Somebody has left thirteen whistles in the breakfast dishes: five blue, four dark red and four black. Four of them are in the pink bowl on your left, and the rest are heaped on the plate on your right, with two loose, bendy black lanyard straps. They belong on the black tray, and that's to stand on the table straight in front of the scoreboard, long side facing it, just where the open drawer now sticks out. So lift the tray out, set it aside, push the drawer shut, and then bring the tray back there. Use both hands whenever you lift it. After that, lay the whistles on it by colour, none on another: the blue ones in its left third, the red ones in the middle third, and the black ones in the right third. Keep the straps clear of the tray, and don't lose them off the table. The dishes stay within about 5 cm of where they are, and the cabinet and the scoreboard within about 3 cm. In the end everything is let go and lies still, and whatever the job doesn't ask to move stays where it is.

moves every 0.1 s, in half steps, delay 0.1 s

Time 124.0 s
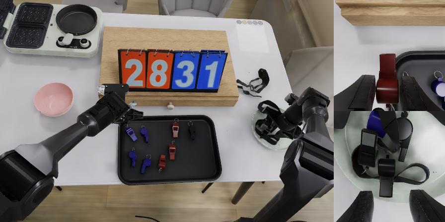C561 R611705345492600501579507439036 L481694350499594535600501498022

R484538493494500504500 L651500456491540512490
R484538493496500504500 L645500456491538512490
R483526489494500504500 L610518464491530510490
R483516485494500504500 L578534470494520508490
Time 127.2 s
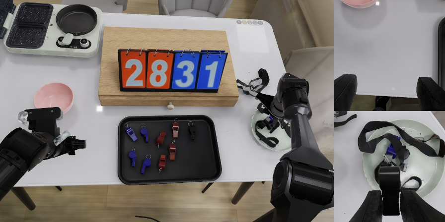C561 R607683352528594520579489440016 L445668316501591541600496507059

L500520502492500504500
L500520502492498504500
L500520502492498504500
L500516502494500502500
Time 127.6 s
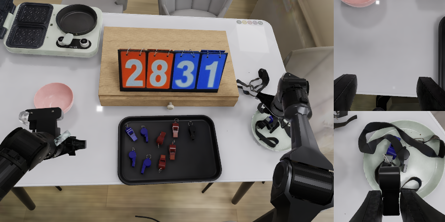C561 R607683352528594521579489440016 L445668316500592540600497506059

L498510502
L498504500
hold
hold
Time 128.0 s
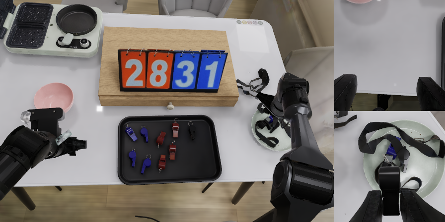C561 R607683352528594521579489440016 L445670316499593538600498506059

hold
R473506486496492504490
R447512475492484506490
R402524455483472509490
R367532441477462515490
R346540425473456517490
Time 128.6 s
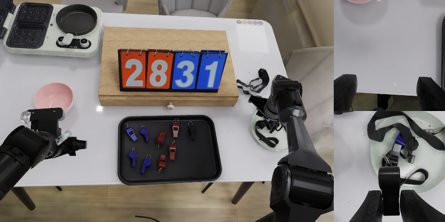C561 R598685349525595519585489448016 L445670316500593538600498506059

R338544417471454518490
R335544413469452518490
R335544411467452518490
R343544411465454518490
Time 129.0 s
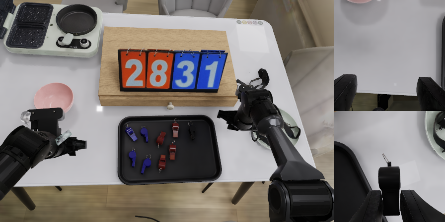C561 R572690340512598513596492473016 L445670316499593538600498506059

R351546410465454516490
R386560422469466512490
R418576433473476509490
R457588452478488505490
